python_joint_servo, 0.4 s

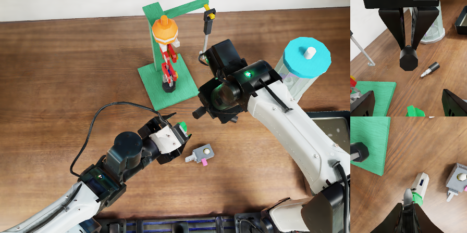R joints 25 88 77 -62 -7 81, 297 -86 190, 21 23 -95, -78 -55 -31, 12. L joints -44 60 23 20 6 22, 241 -8 201, 62 -73 -30, -79 -54 -31, 65. Camera -1 5 890, 36 0 -93, -4 -100 -1
right.servo_j([0.439, 1.537, 1.343, -1.085, -0.116, 1.420])
right.gripper.move(0.012)
left.servo_j([-0.768, 1.049, 0.396, 0.355, 0.101, 0.383])
left.gripper.move(0.065)

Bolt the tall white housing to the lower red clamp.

right.servo_j([0.439, 1.539, 1.346, -1.086, -0.116, 1.421])
right.gripper.move(0.000)
left.servo_j([-0.791, 1.125, 0.442, 0.402, 0.089, 0.369])
left.gripper.move(0.066)
